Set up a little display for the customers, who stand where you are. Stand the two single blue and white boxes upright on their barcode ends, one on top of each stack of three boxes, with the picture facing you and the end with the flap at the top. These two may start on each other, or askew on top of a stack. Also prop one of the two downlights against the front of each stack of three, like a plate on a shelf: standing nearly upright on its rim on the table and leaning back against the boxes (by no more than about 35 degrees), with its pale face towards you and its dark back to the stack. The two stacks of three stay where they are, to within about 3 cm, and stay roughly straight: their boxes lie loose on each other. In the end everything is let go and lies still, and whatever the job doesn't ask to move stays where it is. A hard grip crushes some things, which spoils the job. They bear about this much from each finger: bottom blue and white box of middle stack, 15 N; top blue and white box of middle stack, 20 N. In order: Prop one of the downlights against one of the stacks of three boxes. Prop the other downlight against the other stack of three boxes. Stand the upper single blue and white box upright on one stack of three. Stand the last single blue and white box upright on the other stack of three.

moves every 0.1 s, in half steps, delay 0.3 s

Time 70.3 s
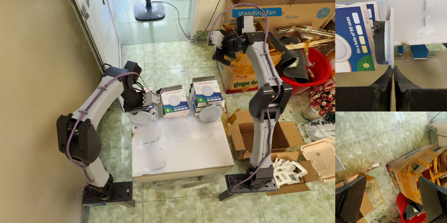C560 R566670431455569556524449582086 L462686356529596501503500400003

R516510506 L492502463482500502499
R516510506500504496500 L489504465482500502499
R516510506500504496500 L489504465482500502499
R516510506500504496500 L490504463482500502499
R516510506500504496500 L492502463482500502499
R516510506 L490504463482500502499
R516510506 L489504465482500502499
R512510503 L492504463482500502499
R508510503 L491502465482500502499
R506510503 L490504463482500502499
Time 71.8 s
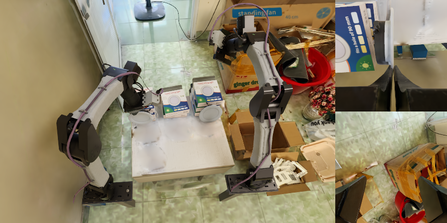C560 R568670432457569558524447581086 L462686356529596501504500400003

R504510500 L498524480478498500499
R504508500 L498520484480498500499
R504506502 L499520486480498500499
R504504502 L498514482482500500499
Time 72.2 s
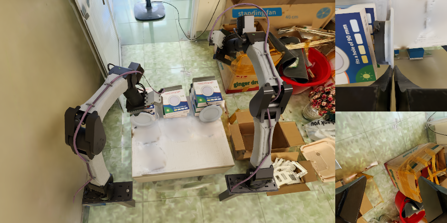C560 R568671432457569558524448582086 L463692358528596494504493400003

R502504502 L496514483482500500499
L493514485484500500499
L493518487484500500499
L493522489484500500499
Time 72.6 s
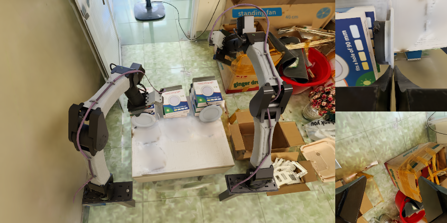C560 R568671432457570558524448582086 L464694358528595491504489401003

L491518489486500501499
L491512489488500501499
L491508489490500501499
L491506491490500501499
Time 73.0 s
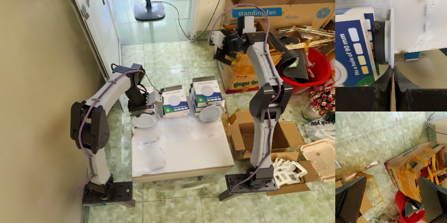C560 R568671432457570558524447581086 L464696358529595488505486401003

L491506489490500501499
L491506489492500501499
L491506489492502501499
L491506489492502501499
L491506489492502501499
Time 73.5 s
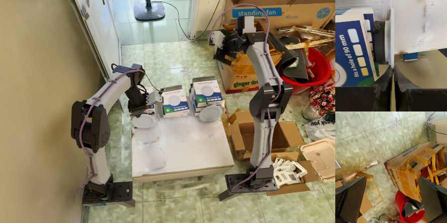C560 R568671432457570558524447581086 L464696358529595487505485401003

L491506489492502501499
L491506489492502501499
L491506489492502501499
L493506489492500503499
L495504489494500503499
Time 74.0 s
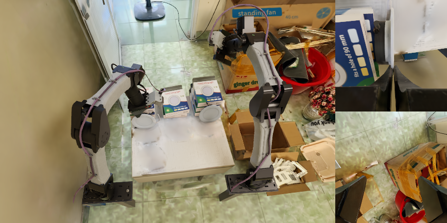C560 R568672432457570558524448582086 L464697358529595487505485401003

L495500491
L495498491
L495496491
L495498491
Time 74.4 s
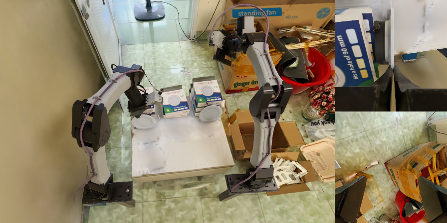C560 R568672432457570558524448582086 L464698358530594485505483402003

L495498491
L495498491
L495498491
L495498491
L495498491
L495498491
L495498491
L495498491
L497498492
L497498492
L499498494
L501498494
L500498496
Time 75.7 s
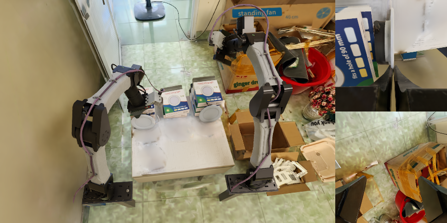C560 R568672432457570557524448582086 L463698358529594484505482402003

L500500496
L500500496
R473504487498496500460 L502500498500500498522
R444508476494490497460 L504502500500500498522
R427506468494486497460 L504502504502500498516
R407492462496482498474 L504502504
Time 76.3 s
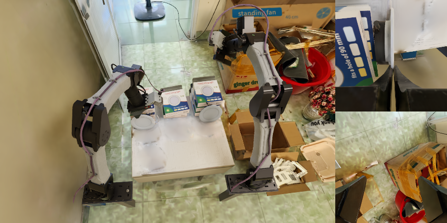C560 R568672432457570557524448582079 L463697358528595484505482402005

R400494454494482497481 L504502502
R410492453494484497494 L504502502
R416490451492484495500 L504482504
R419488450492484495500 L502462504500500498500
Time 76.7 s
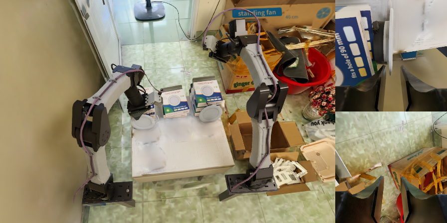C560 R561676430456572553520450584028 L463697358528595484505482402023

R421488450492486495500 L500448502
R418494452492486497500 L499452488501500492500
R418502454492484497500 L499460470506498484500
R424508456492486497500 L502462464510498479500
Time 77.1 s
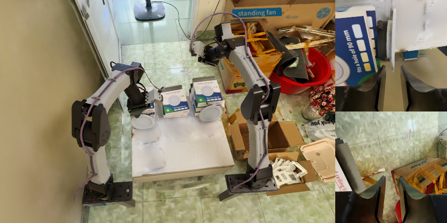C560 R546679424452575545510454588022 L464693360529595487505485401023

R426522456490486495500 L499450486519496476500
R426534456489486493500 L500440524531494475500
R428542457489486493500 L498448544532492477500
R430544457489486493500 L494452564534492481500
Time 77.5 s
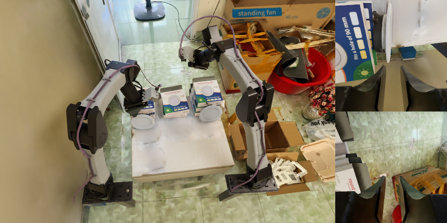C560 R534680420450577540502455589022 L462690358531594487506484401023

R434542459489486493500 L492444580538490482500
R434542459491486493500 L491436594542490482500
R451532467492490495500 L498450576534494485500
R449526469492490495500 L497458574529494487500
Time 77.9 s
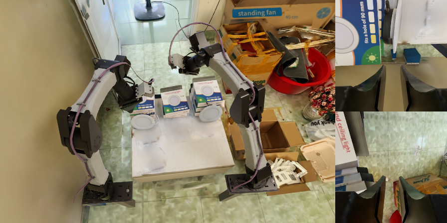C560 R522686414448579532492458591022 L457683362538593499512494401023

R443524468494488495500 L496464580525494488500
R433534465493486493500 L489464593527492489500
R443524468494488495500 L494472576523494488500
R464502474496492498500 L495472574523494490500
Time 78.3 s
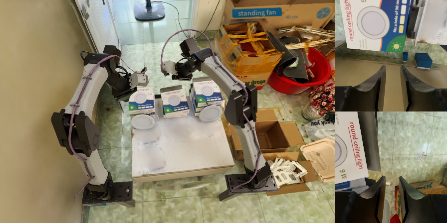C560 R514692410449582526486462591022 L453676371540590514518507402023

R487486485 L494466580523492488500
R495480489 L490460596527490489500
R497480490 L493472574521492490500
R499484490 L499488574517490490500
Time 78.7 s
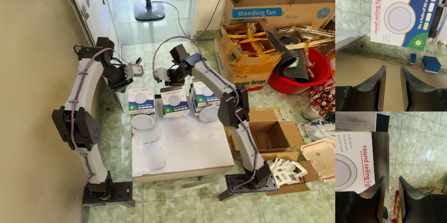C560 R506699407449583521480465591022 L450672380540589523523514404023

R499484490 L503498585515490489500
R499484490 L504504599517486490500
R499484490 L504518601517486490500
R499484490 L506526599517484492500
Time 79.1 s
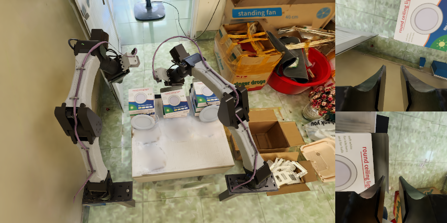C560 R505698407449583521480464591022 L446668392540585534529524407023

R499484490 L508524603521484492500
R499484490 L507514591521486494500
R499484490 L506510583523488494500
R499484490 L504502577525488494500
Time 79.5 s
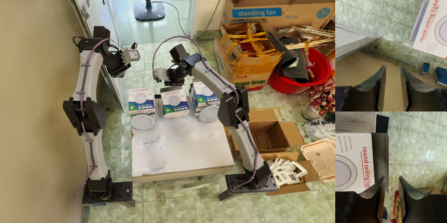C560 R505698407449583521480464591022 L446673404539583538535525410023

R499484490 L504500575525490494500
R499484490 L505504571522490496500
R497484490 L505510565519492496500
R499484490 L504506561519492496500
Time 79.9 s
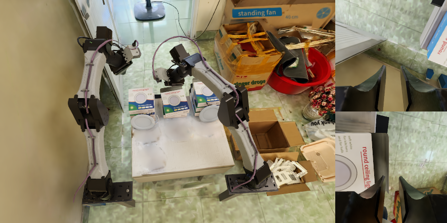C560 R505698407449583521480464591022 L446677412538581544540529413023

R499484490 L506496557521494496500
R499484490 L506490555521494496500
R499484490 L506490555520494498500
R499484490 L507494553520494498500
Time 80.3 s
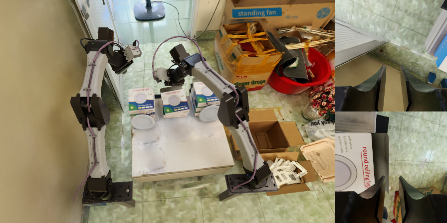C560 R505698407449583521480464591022 L446680416538580546542530414023

R497484490 L505496547518494498500
R499484490 L508494541516496498500
R499484490 L509498533512498497500
R497484490 L509500531510498497500
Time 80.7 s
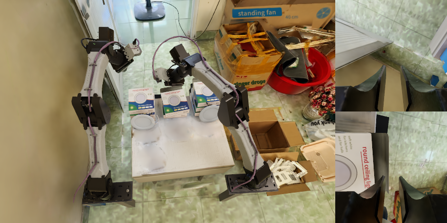C560 R505698407449583521480464591022 L445680420537578550544533417023

R499484490 L509498531510498497500
R497484490 L509496529512498497500
R499484490 L510494525510498497500
R499484490 L508494523510498497500
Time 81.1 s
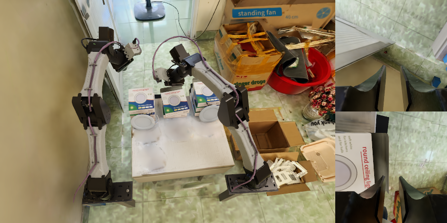C560 R505698407449583521480464591022 L445680421536578552545534417023

R499484490 L508492523510498497500
R497484490 L508492523510498497500
R497484490 L508492523510498497500
R499484490 L508492523510498497500
R499484490 L508492523510498497500
R497484490 L508492523510498497500
R499484490 L508494519510500499500
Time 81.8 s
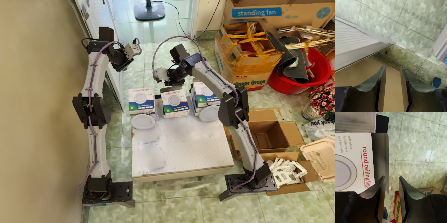C560 R505698407449583521480464591022 L445681422536577552545534418023

R499484490 L507498513506500499500
R499486490 L505498509
R499486490 L503490508
R499486490 L503490508
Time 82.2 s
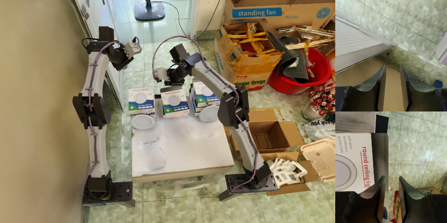C560 R505698407449583521480464591022 L445680423536576555546536419023

R499486488 L503490508
R499486490 L505490509
R499486490 L505490509506502501500
R499486490 L505490509
R499486490 L503490508
R499486488 L503490508
R497488490 L503490508
R499492492 L503490508
R499492494 L503490508
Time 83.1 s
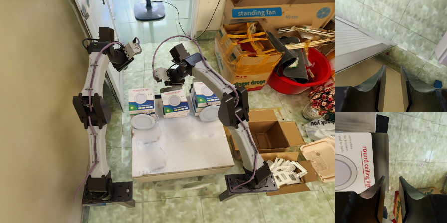C560 R505698407449583521480464591022 L445681423536576554546536419023

R498492496 L503490508
R498496496 L503490508
R498496496 L503490508
R498496496 L503492506
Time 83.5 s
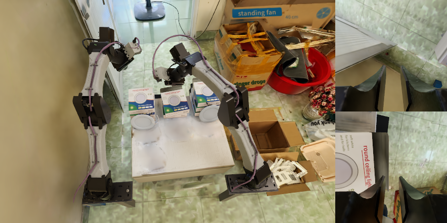C560 R506697406449583521480465591022 L445681423536576554546536419023

R496512498 L503490506
R494526499 L503492506
R492536501 L501492506
R492542503 L501492506
R491538505 L502492504
R491534507 L504492504
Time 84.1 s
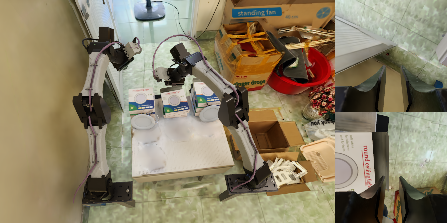C560 R506697406449584521480465591022 L445681424536576555546536419023

R493532505 L502492504
R493532505 L502492504
R496534504 L502492504
R494532503 L504492504
